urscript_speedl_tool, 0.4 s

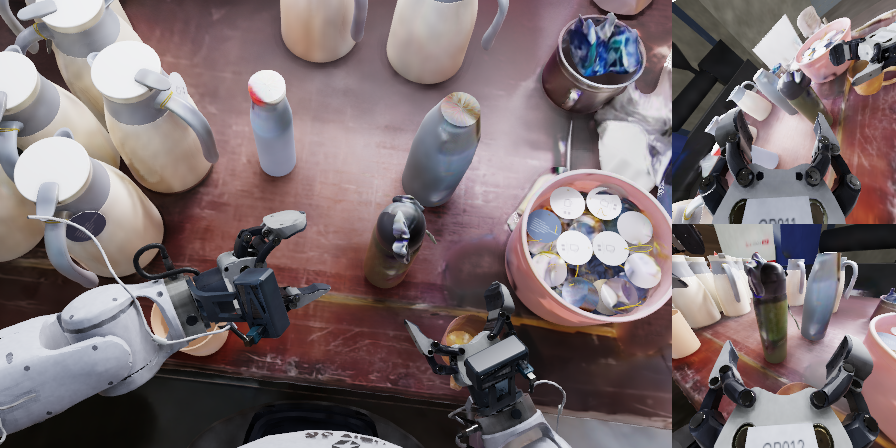R 170 732 166, -40 -10 91, 91 1 41, 125. L -6 640 198, 90 9 43, 29 62 -73, 91. Camera 874, 3 94 34, 100 -3 0

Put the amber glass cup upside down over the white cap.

speedl(in_tool([0.004, 0.002, -0.057, -0.32, 0.09, 0.00]), a=5) # right
rq_move(1) # right
speedl(in_tool([-0.025, 0.013, -0.047, 0.05, 0.05, -0.10]), a=5) # left
rq_move(44) # left
